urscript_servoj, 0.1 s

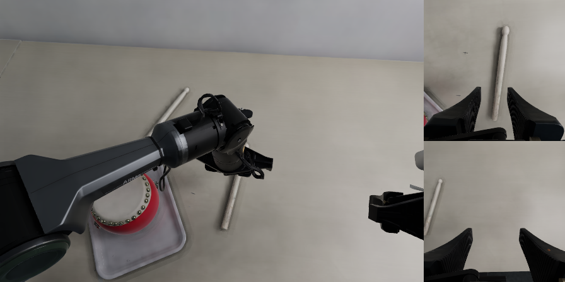R joints 0 54 -44 1 58 -3, 212 -310 212, 46 0 -89, -1 -100 -1, 68. L joints -49 122 -97 -1 61 -41, 303 -45 90, 11 -10 -99, -12 -99 8, 38. Camera 82 -23 619, 47 4 -88, 9 -100 0
servoj([0.0069, 0.9377, -0.7654, 0.0177, 1.0203, -0.0500]) # right
rq_move(72) # right
servoj([-0.8502, 2.1312, -1.6864, -0.0231, 1.0640, -0.7235]) # left
rq_move(153) # left

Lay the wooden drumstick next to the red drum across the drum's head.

servoj([0.0179, 0.9367, -0.7690, 0.0052, 1.0075, -0.0411]) # right
rq_move(74) # right
servoj([-0.8832, 2.1607, -1.7471, -0.0054, 1.1234, -0.7181]) # left
rq_move(157) # left
